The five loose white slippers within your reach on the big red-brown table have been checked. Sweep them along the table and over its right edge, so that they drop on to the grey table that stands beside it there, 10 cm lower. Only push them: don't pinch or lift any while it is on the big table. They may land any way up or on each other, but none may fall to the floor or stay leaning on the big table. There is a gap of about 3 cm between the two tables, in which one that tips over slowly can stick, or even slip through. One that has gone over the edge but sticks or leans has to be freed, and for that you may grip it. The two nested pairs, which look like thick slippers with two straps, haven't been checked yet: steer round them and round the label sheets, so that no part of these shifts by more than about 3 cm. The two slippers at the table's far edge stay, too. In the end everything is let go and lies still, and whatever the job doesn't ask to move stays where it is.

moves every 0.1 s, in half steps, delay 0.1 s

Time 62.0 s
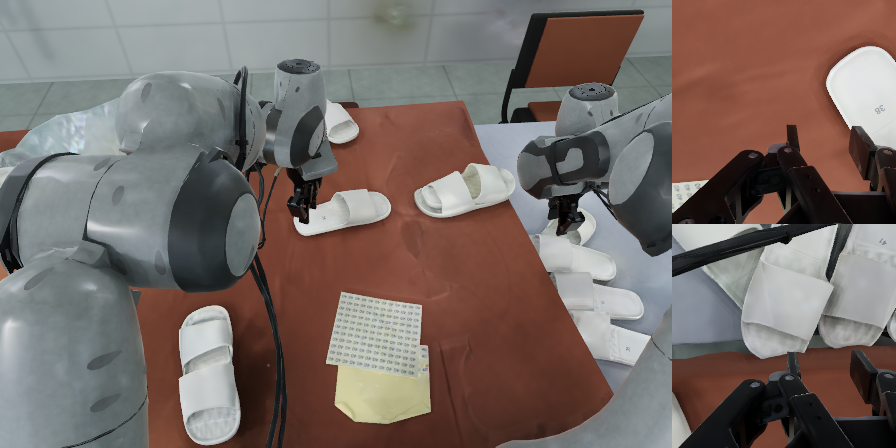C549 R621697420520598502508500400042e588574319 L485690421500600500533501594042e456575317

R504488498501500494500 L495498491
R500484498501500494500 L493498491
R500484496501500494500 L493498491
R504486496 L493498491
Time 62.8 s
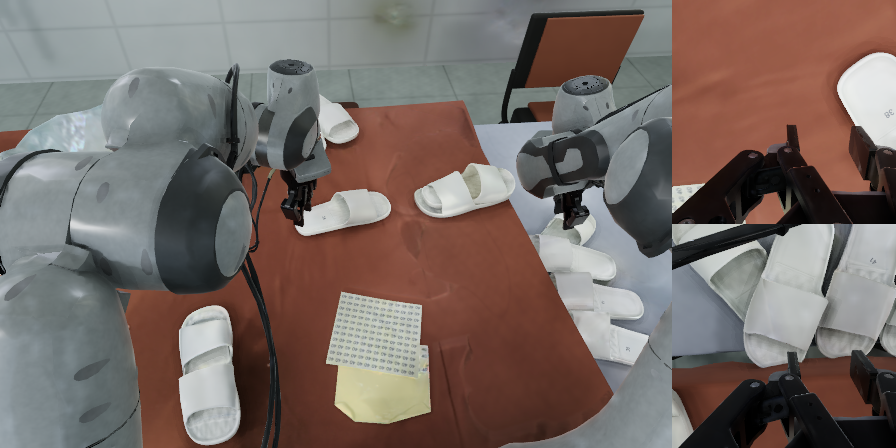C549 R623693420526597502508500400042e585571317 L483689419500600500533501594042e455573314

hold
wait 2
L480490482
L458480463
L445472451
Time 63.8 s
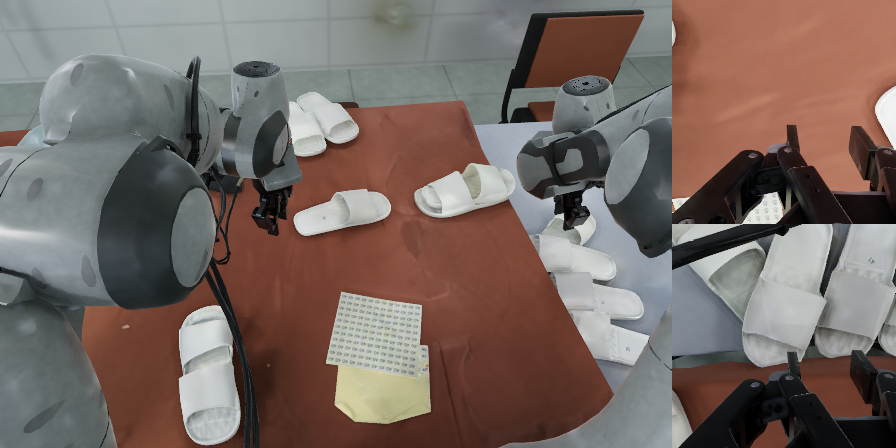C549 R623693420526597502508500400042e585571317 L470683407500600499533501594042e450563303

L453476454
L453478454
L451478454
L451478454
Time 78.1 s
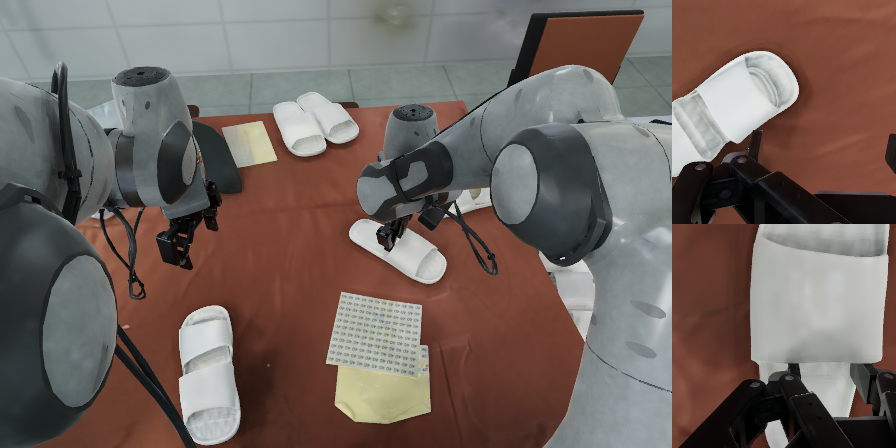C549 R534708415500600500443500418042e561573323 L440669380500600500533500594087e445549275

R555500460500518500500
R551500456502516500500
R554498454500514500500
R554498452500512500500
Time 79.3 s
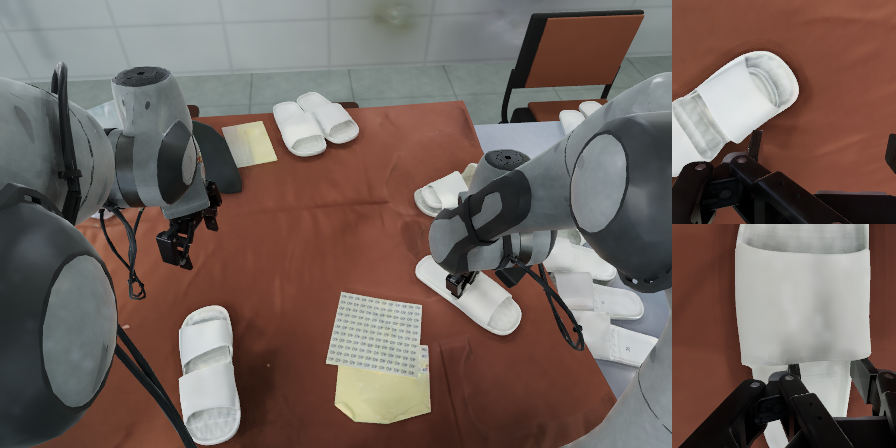C549 R566708385500600500432500427042e569558305 L440669380500600500533500594087e445549275

R544498449500480500500
R546498451500478500500
R552500452502478500500
R552500454500478500500
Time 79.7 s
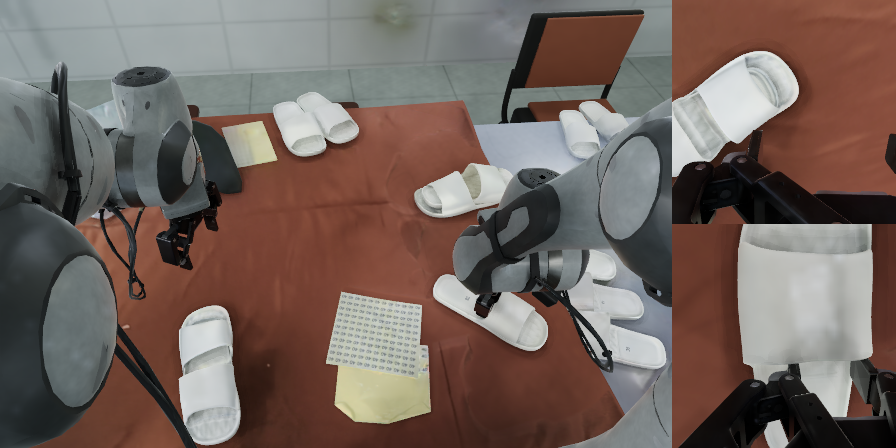C549 R575708375500600499442500418042e571555300 L440669380500600500533500594087e445549275

R553498458500476502500
R555496460500476502500
R557498462502476500500
R558500465502478500500
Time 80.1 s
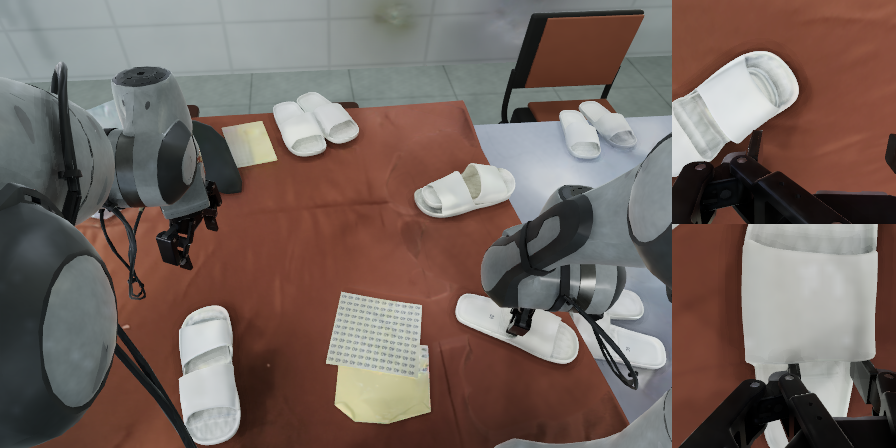C549 R588708365500600500460500408042e574553294 L440669380500600500533500594087e445549275

R562500469500480500500
R566498471500480500500
R565498475500486500500
R565498477500494500500
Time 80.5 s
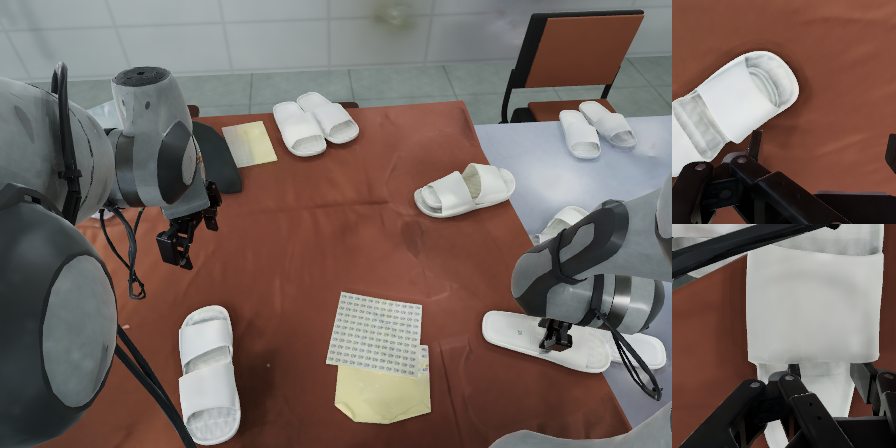C549 R601708358500600500475500403042e577553291 L440669380500600500533500594087e445549275

R552500486
R512482499
R481464508
R471440509
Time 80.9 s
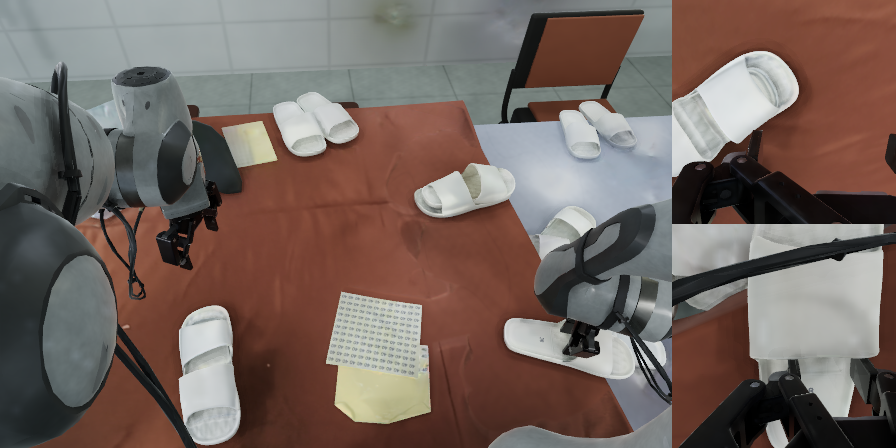C549 R608706356500600500476500403042e578552289 L440669380500600500533500594087e445549275

R475434503
R458462511
R437490519
R427506522500502502500
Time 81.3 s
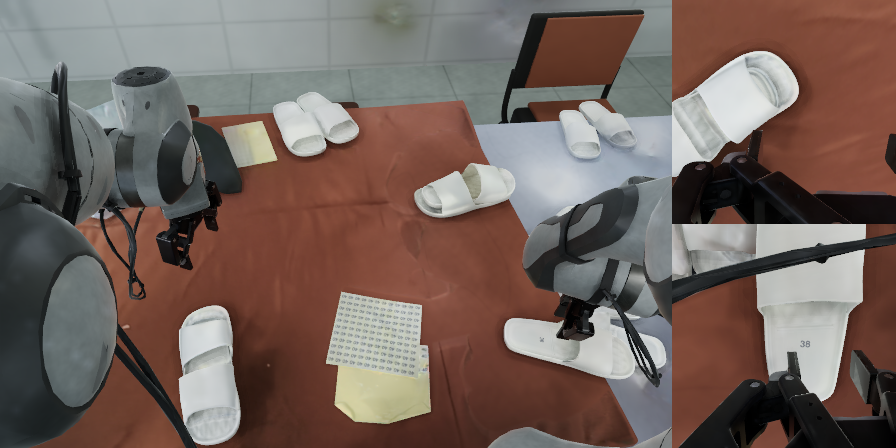C549 R600695358501600500477500403042e568548281 L440669380500600500533500594087e445549275

R435502523
R441498519500504500500
R450498518
R460498513
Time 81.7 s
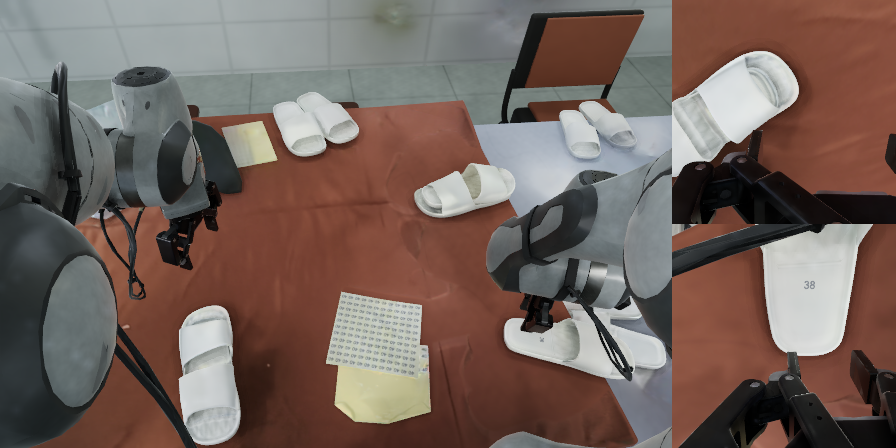C549 R586696362500600500475500403042e566548282 L440669380500600500533500594087e445549275

R481498508
R483502506
R483504508
R479506510500502500500
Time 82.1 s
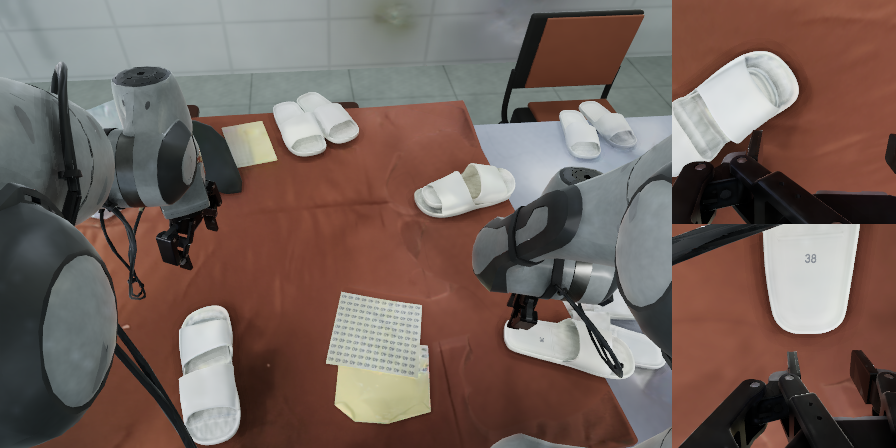C549 R581696363500600500475500403042e565548283 L440669380500600500533500594087e445549275

R483504510
R487504507
R487502507
R487504509
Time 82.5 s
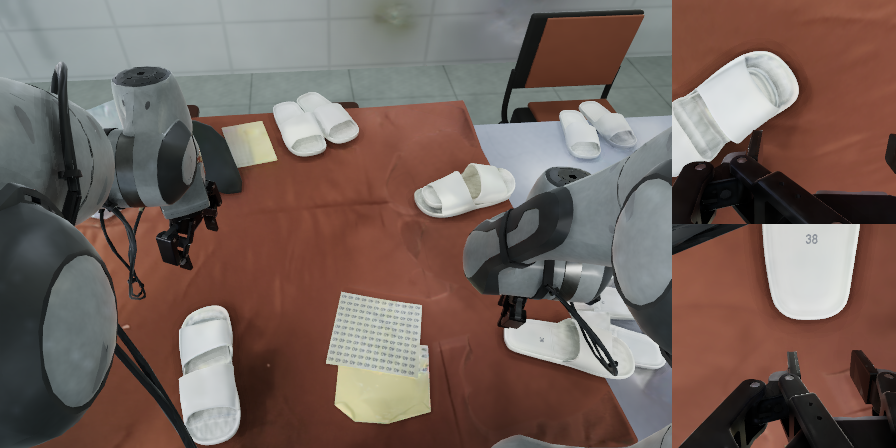C549 R578697364500600500474500403042e565549284 L440669380500600500533500594087e445549275

R487504509
R491502507
R498500504
hold
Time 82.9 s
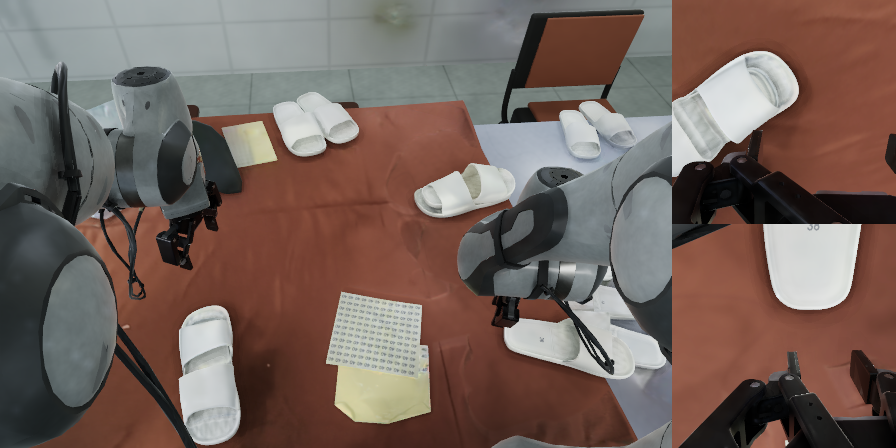C549 R576698365500600500474500403042e566549286 L440669380500600500533500594087e445549275

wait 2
R504528502500496500500
R509558505500490500500
R511570505502492502500
R516556504
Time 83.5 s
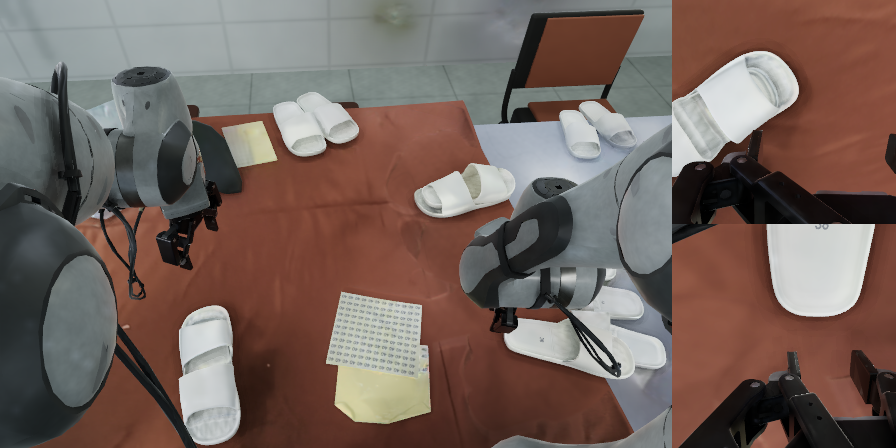C549 R576705365500600500478500402042e569551291 L440669380500600500533500594087e445549275

R516528500
R516518498
R531512496
R545508493
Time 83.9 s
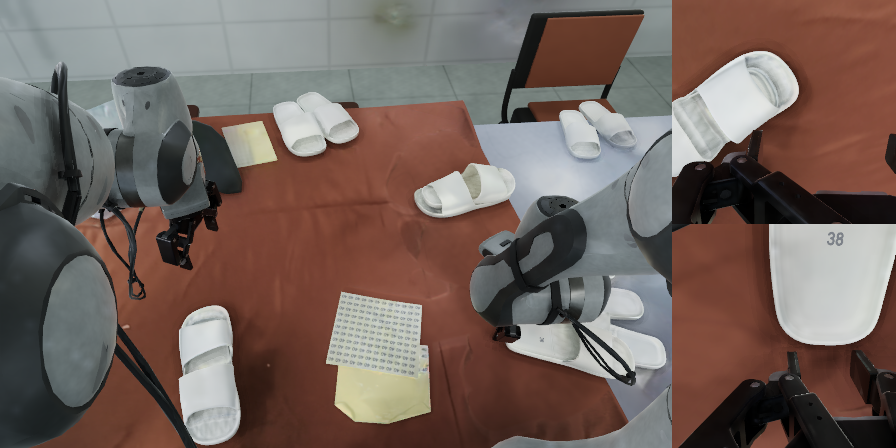C549 R580712365500600500479500402042e576555297 L440669380500600500533500594087e445549275

R560504487
R566502484
R568502484
R566502484
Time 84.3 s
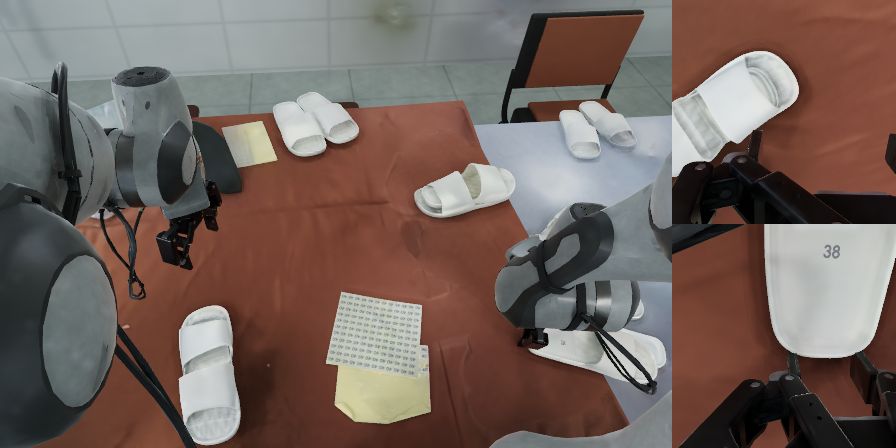C549 R593712362500600500479500402042e579555296 L440669380500600500533500594087e445549275

R566502486
R566500484
R566500484
R566500484
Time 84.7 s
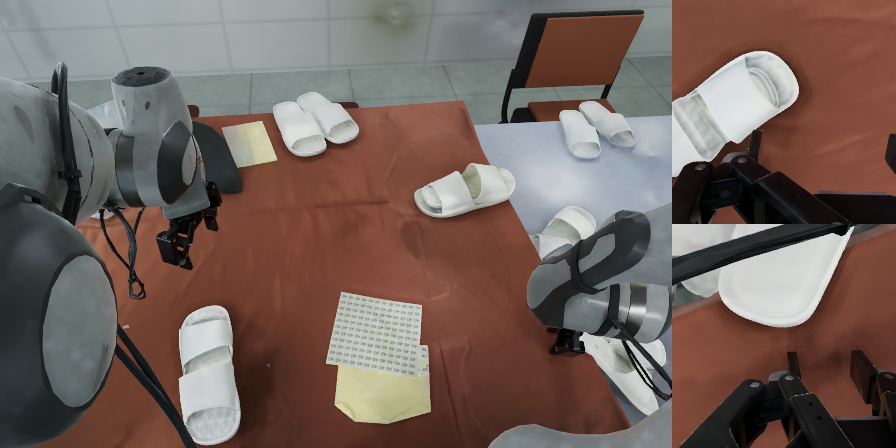C549 R607712358500600500479500402042e584556294 L440669380500600500533500594087e445549275

R566502486
R568502484
R566502484
R566500484
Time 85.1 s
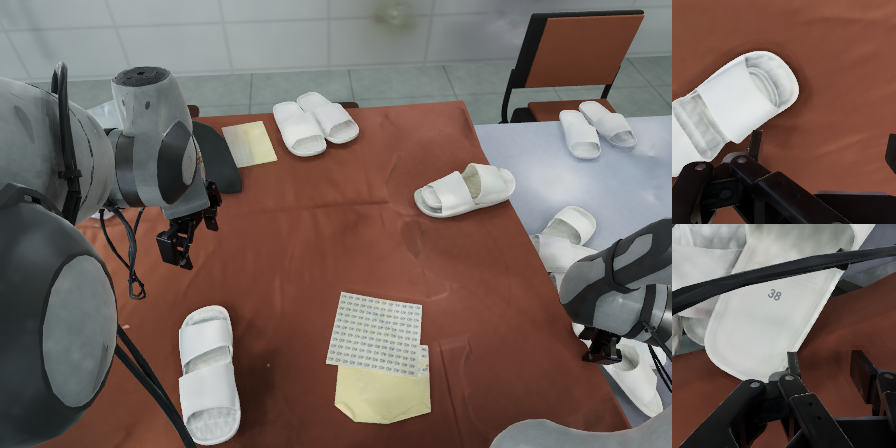C549 R621712354500600500479500402042e589557292 L440669380500600500533500594087e445549275

R546500489
R527502495
R514462498496500485500
R521420496493500471500
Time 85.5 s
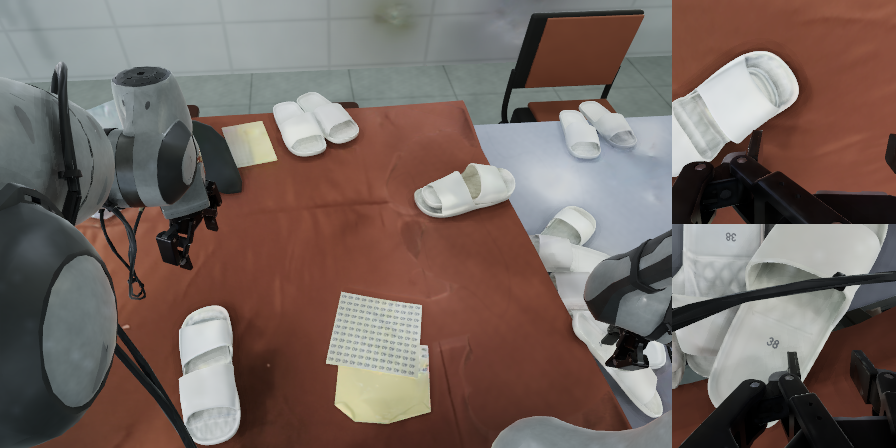C549 R630712352501600500479500402042e590557290 L440669380500600500533500594087e445549275

R517394494490500463500
R513404489490502465500
R513454493494502479500
R504490496
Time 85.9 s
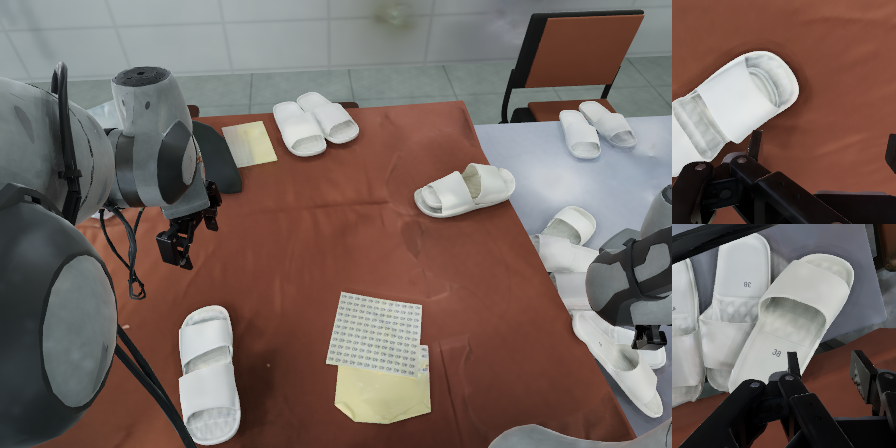C549 R634693352525597495479500402042e577550283 L440669380500600500533500594087e445549275

R498510498
hold
hold
hold
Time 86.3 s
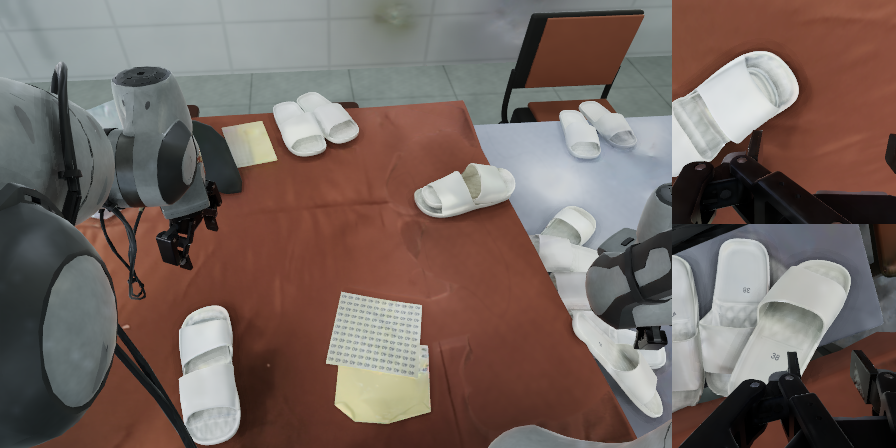C549 R634693351526596494479500402042e576550282 L440669380500600500533500594087e445549275

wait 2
R474504517501500508466
R448508532502498514466
R433512543504498519469
R439510537504500517479
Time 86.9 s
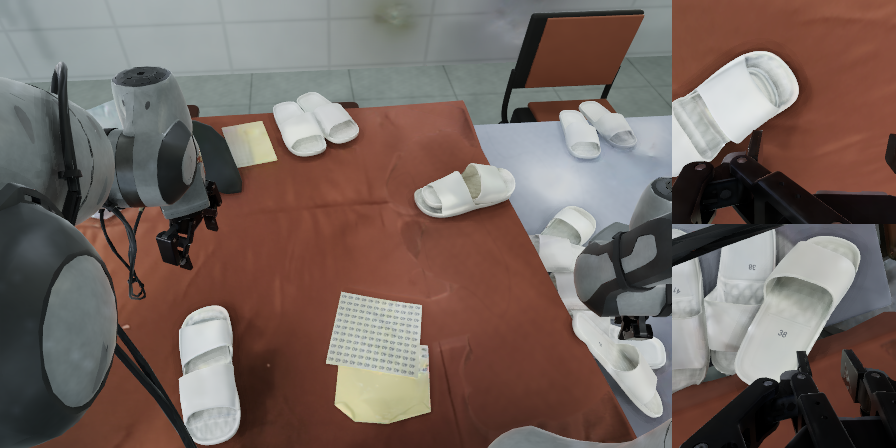C549 R627694356519598496480500402023e575550283 L440669380500600500533500594087e445549275

R443510536502498516489
R441510537502498516500
R439514539502500516500
R441518537504498517500
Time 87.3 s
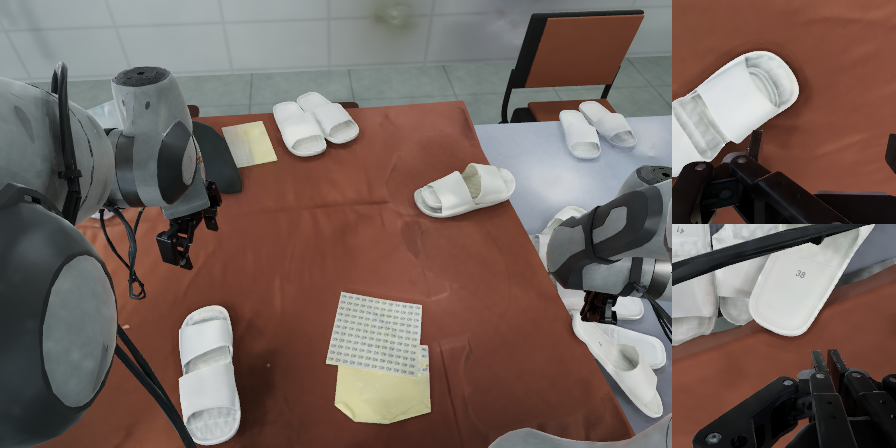C549 R614696363508600498480500402007e575551287 L440669380500600500533500594087e445549275

R448518534502498514500
R474538519503500508500
R497560506
R510570499
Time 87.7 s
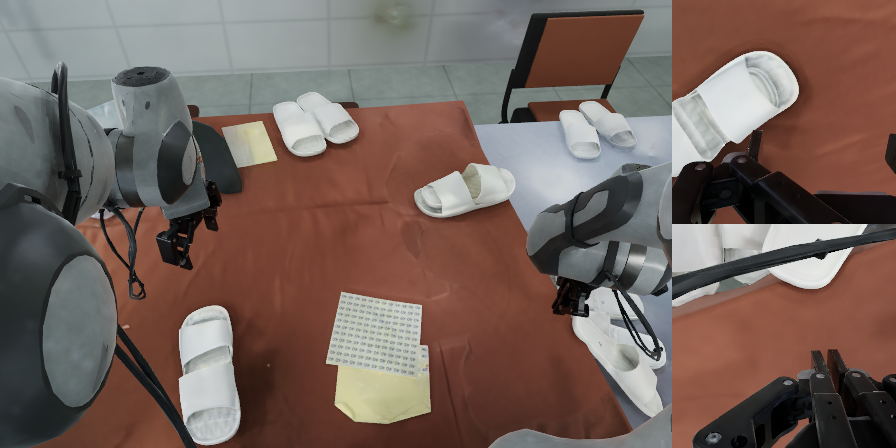C549 R606701368500600500481500402007e578553292 L440669380500600500533500594087e445549275

R512556501
R514530502
R516520500
R533514496
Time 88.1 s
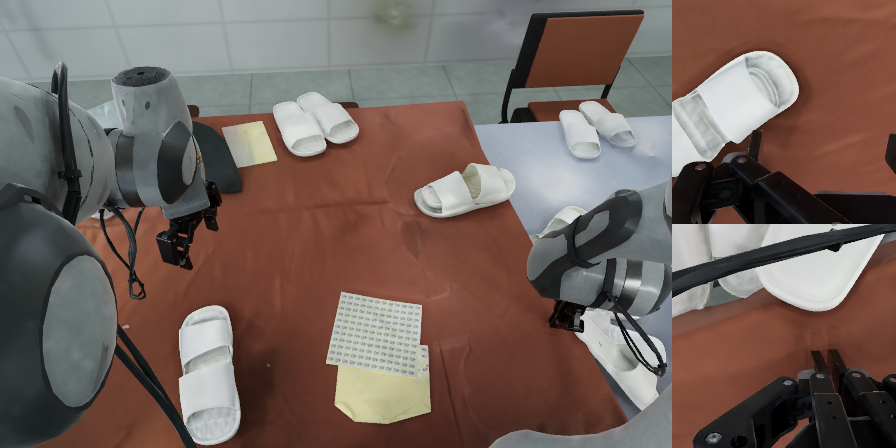C549 R608711368500600500481500402007e584557298 L440669380500600500533500594087e445549275

R545510493
R562504489
R566502490
R568502490
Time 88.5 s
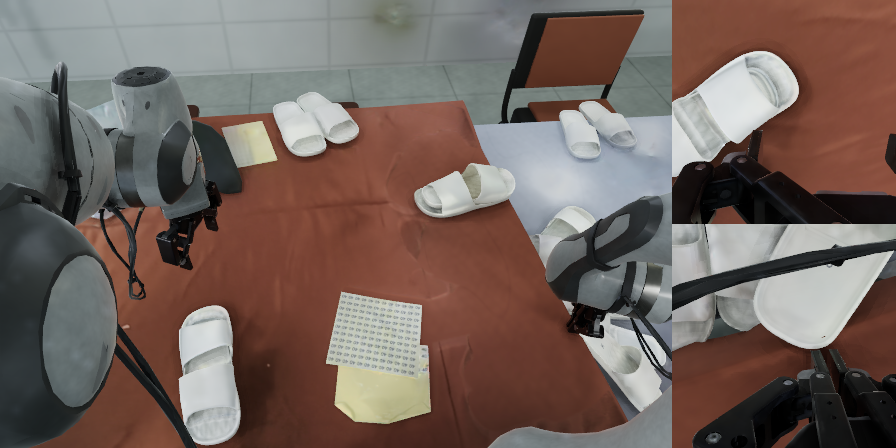C549 R619713366500600501481501402007e588559299 L440669380500600500533500594087e445549275

R547504493
R527504497
R514462500496500485500
R521420496493500471500
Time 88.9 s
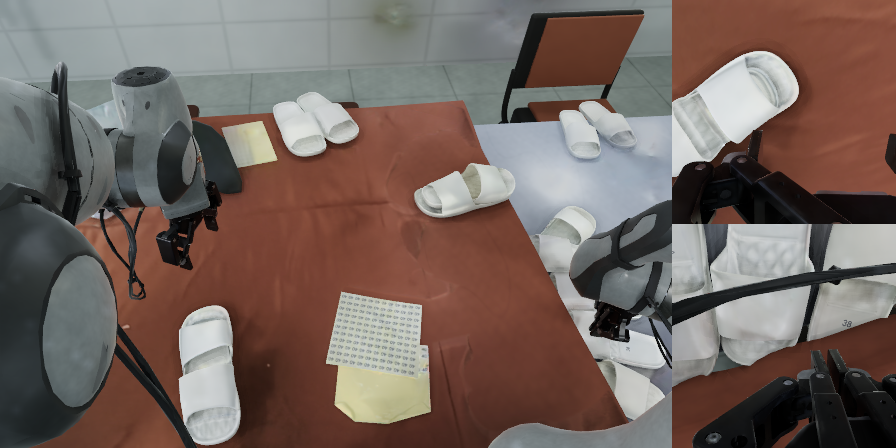C549 R628712364502600500481501402007e590559297 L440669380500600500533500594087e445549275

R515390494492500463500
R511398489492502465500
R513450493494502479500
R504490498499500494500
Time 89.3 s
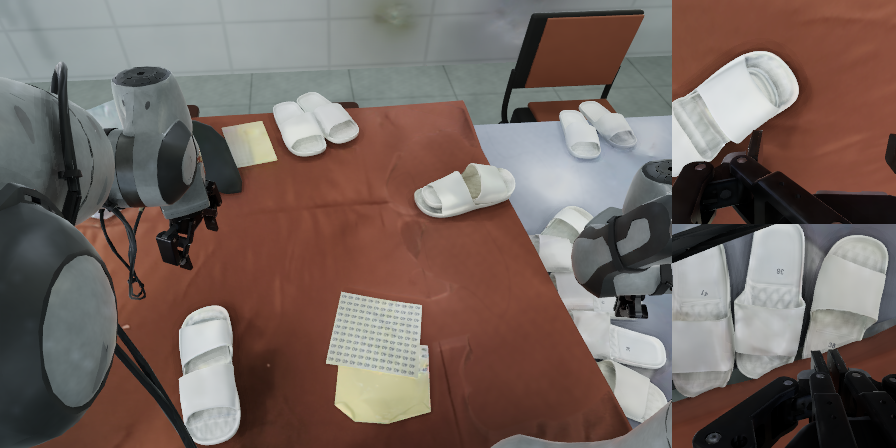C549 R632692364525597495481500402007e578552289 L440669380500600500533500594087e445549275

R500512500
R502506500
hold
hold
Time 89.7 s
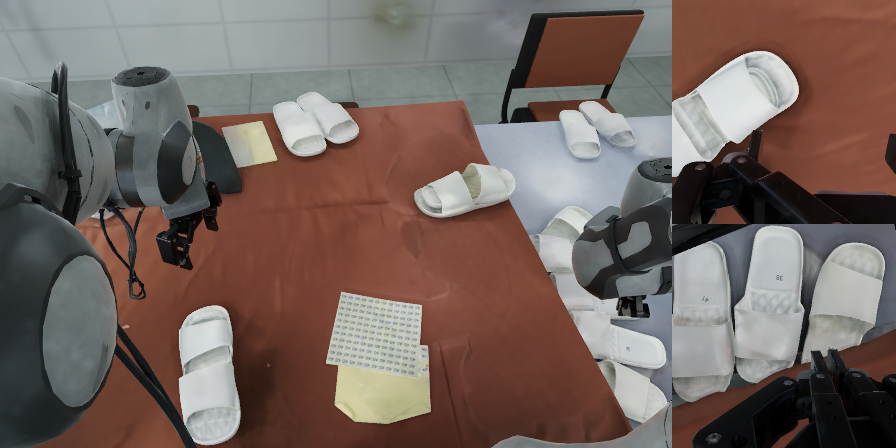C549 R632692363526597495481500402007e578552289 L440669380500600500533500594087e445549275

hold
R498524486502502516500
R498550470506502533500
R502564462511502542500
R500560466512502540500
R491554471510502539500
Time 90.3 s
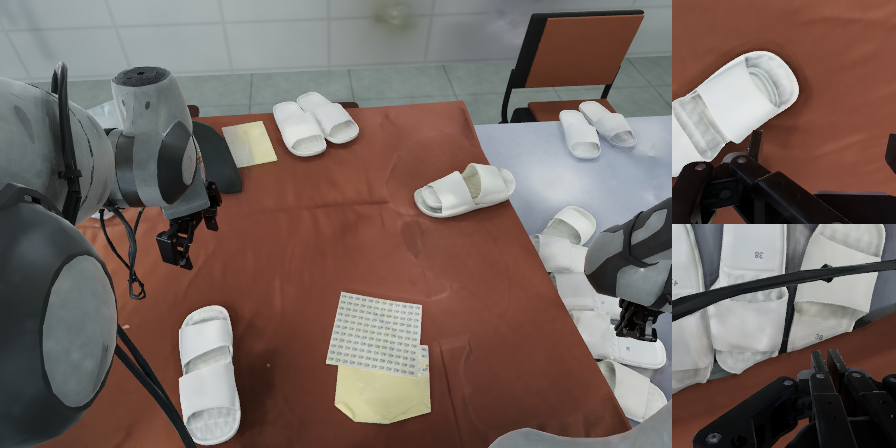C549 R632702356504600499479500402007e584554290 L440669380500600500533500594087e445549275

R495554471507502541500
R501544476506502531500
R502532486506502521500
R494542497503500508500
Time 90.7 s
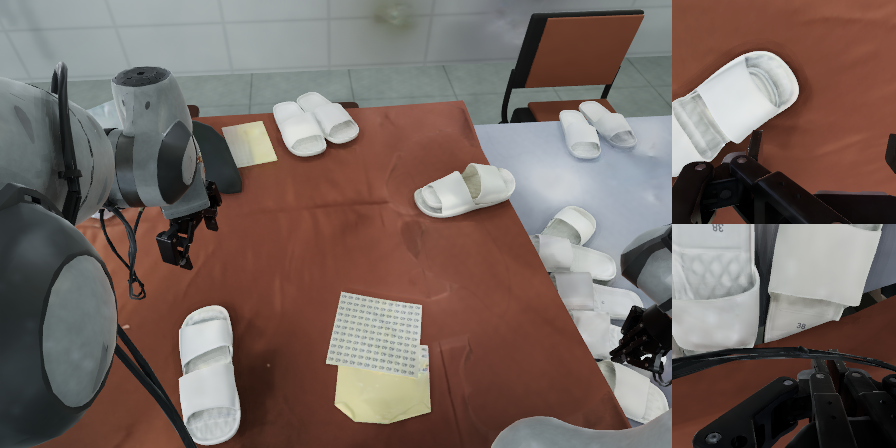C549 R632712350479598504478500403007e595560292 L440669380500600500533500594087e445549275

R496562504
R504580504
R504552502
R508534501
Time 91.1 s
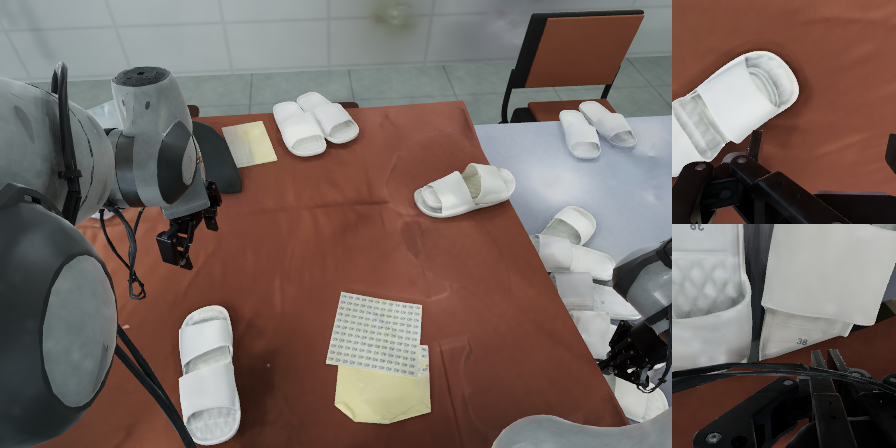C549 R631725350476597505478500403007e603566297 L440669380500600500533500594087e445549275

R510532499
R519534496
R529522495
R552500490
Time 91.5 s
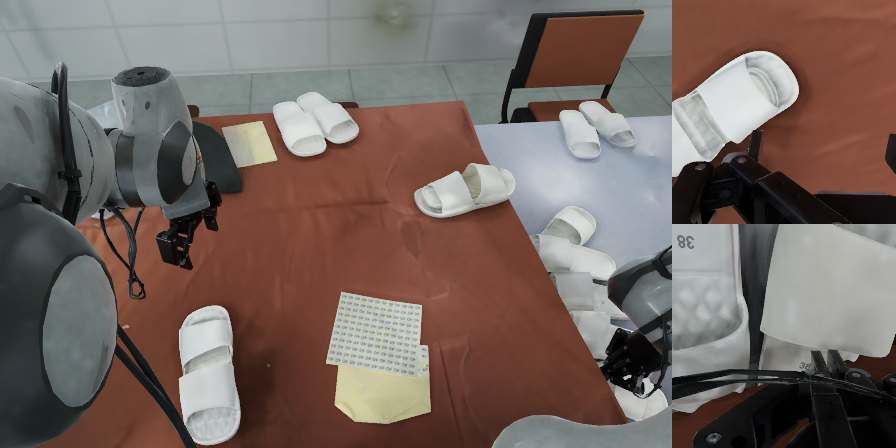C549 R633731349477597505478500403007e608571299 L440669380500600500533500594087e445549275

R564496485
R573502482
R552504488
R531504494
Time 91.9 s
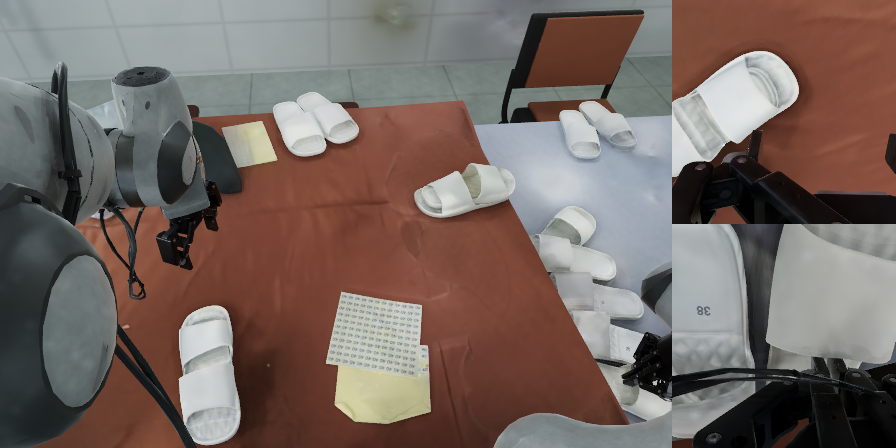C549 R646730346477597505477500403007e610572297 L440669380500600500533500594087e445549275

R504462498497500490500
R494420501495500477500
R478386501492500465500
R472388501490500463500
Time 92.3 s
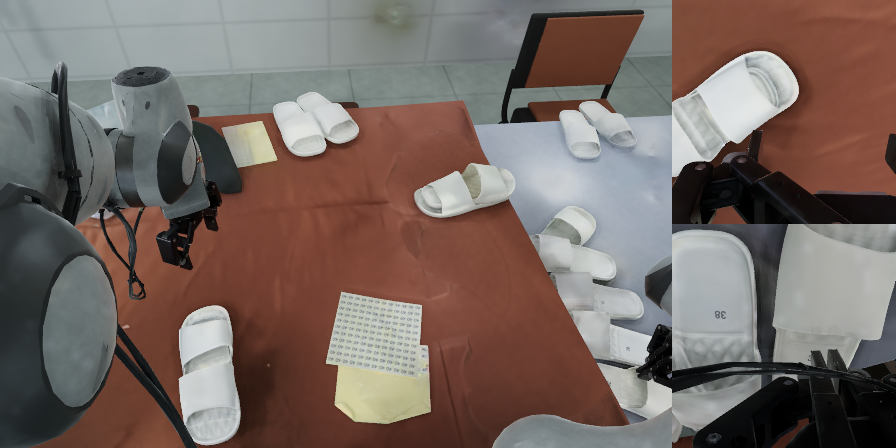C549 R648719347487599504478501402007e603566295 L440669380500600500533500594087e445549275

R480414496490500467500
R489428495491502471500
R498462496496502483500
R499490494
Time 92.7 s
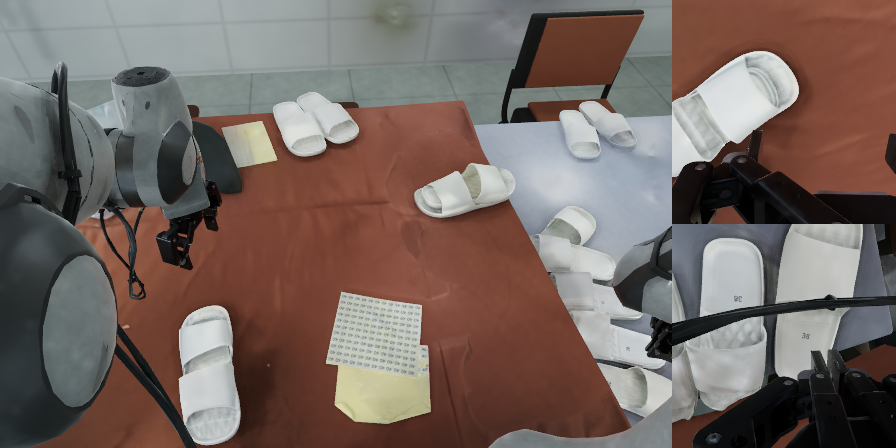C549 R643701348510600498478501402007e585554289 L440669380500600500533500594087e445549275

R504508496
R506506501
hold
hold
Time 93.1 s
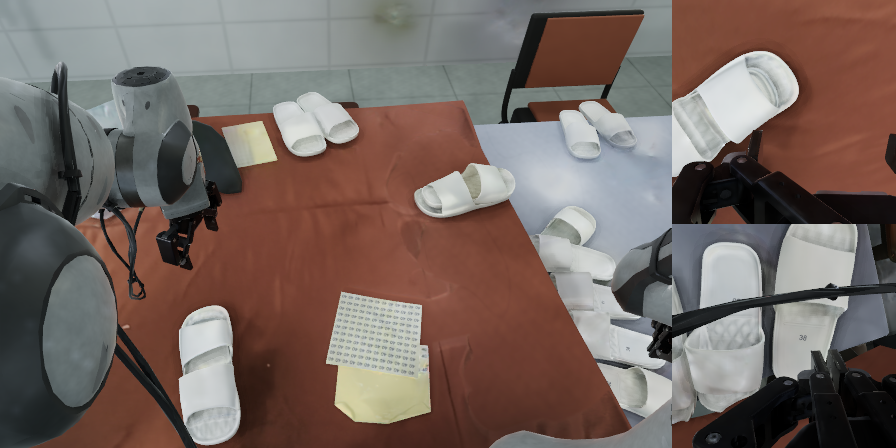C549 R643701347511599498478500403007e583553288 L440669380500600500533500594087e445549275

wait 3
R485462526500500500540
R470426553500500500540
R456400567498500502540
R459408560498500502540
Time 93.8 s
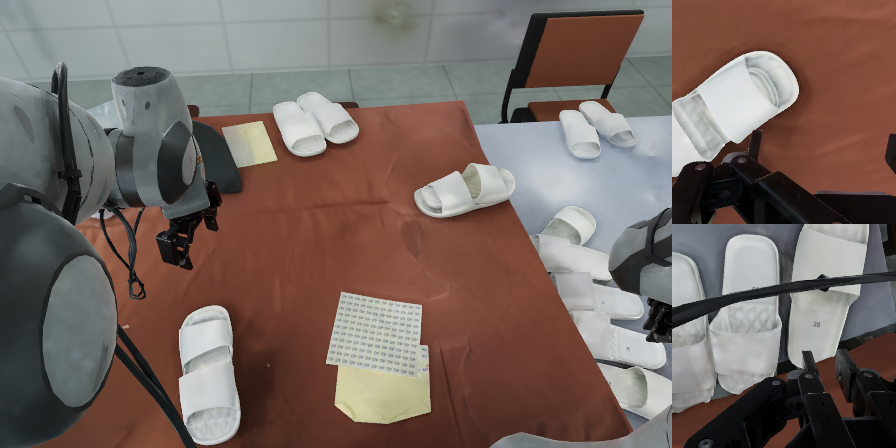C549 R641694353511599499478501402020e580552286 L440669380500600500533500594087e445549275

R465418556498502502540
R463416558498502500540
R461410560498500500539
R463412558500500500530
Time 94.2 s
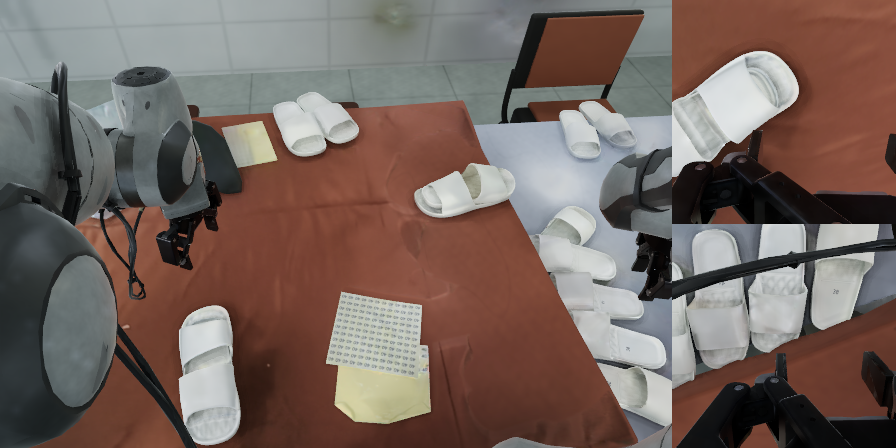C549 R632673368511599498478500402062e572549281 L440669380500600500533500594087e445549275

R478444536500502502520
R490474515498502502511
hold
hold
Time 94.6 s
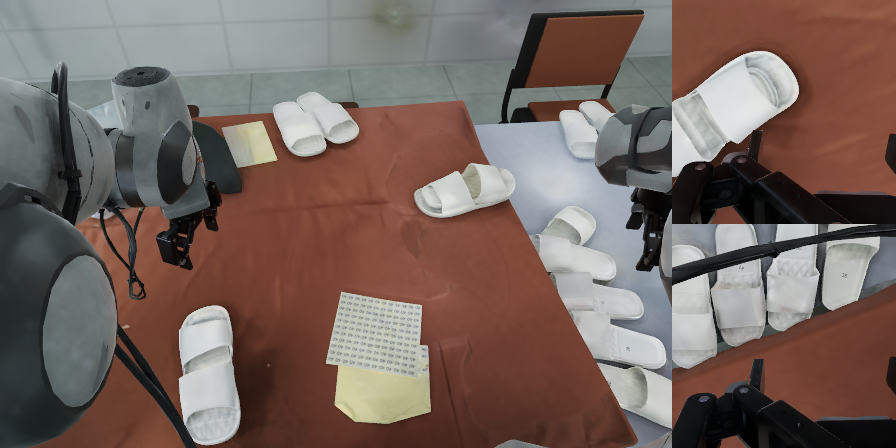C549 R628662375510599498478500403087e570548279 L440669380500600500533500594087e445549275

hold
hold
hold
hold
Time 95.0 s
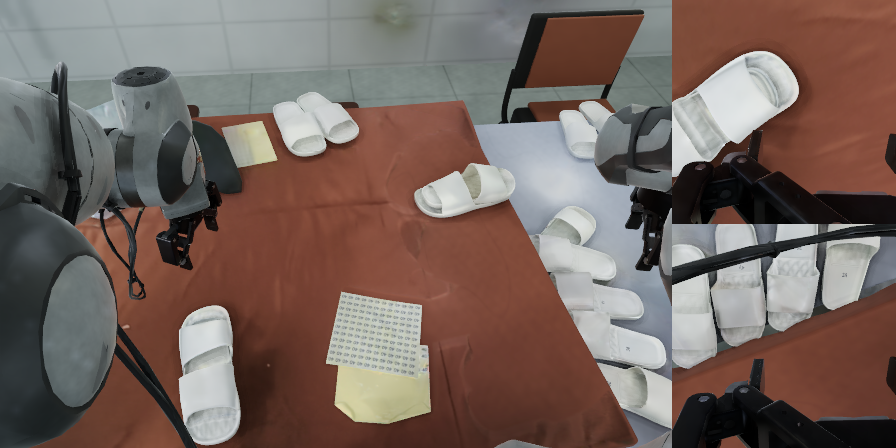C549 R628663375510599498478500403087e570548280 L440669380500600500533500594087e445549275

hold
hold
hold
hold
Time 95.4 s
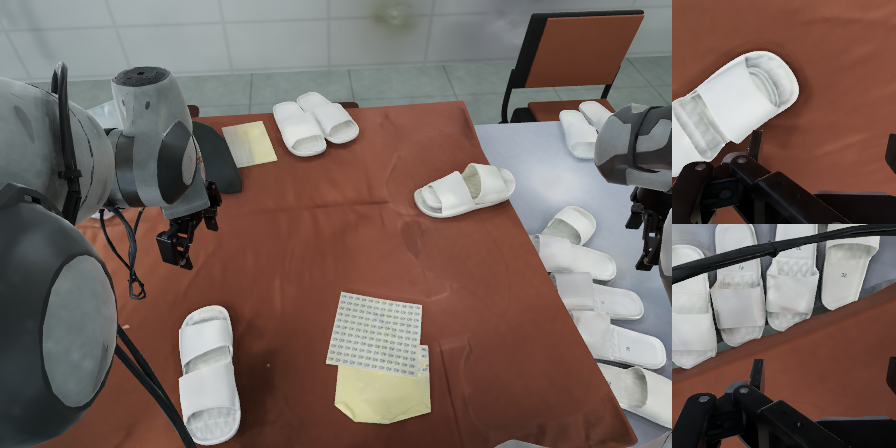C549 R628662375510599497478500403087e570548280 L440669380500600500533500594087e445549275

hold
hold
hold
hold
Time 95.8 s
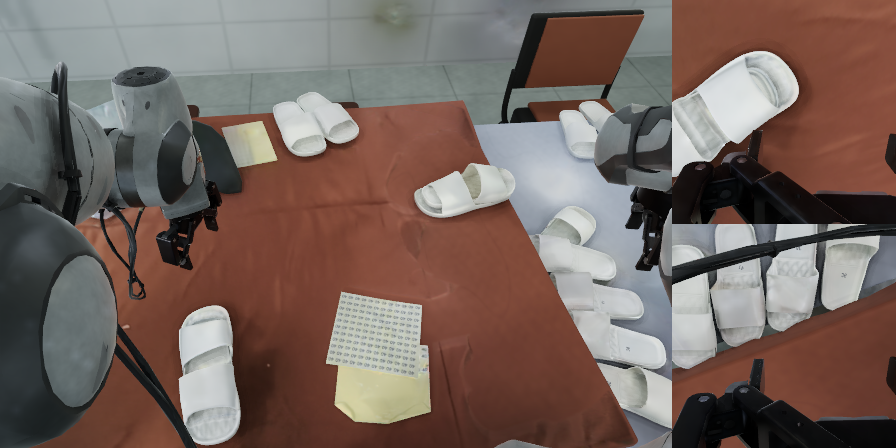C549 R628662375510599497478500403087e570548280 L440669380500600500533500594087e445549275

hold
hold
hold
hold
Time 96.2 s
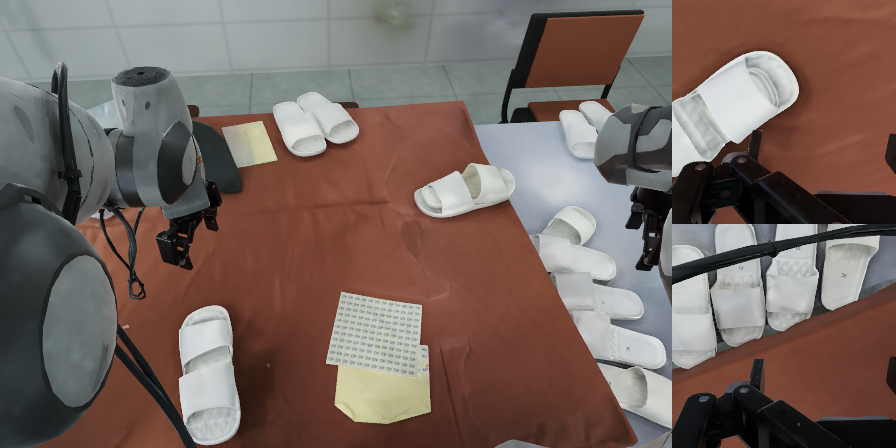C549 R628662375510599497478500403087e570548280 L440669380500600500533500594087e445549275

done
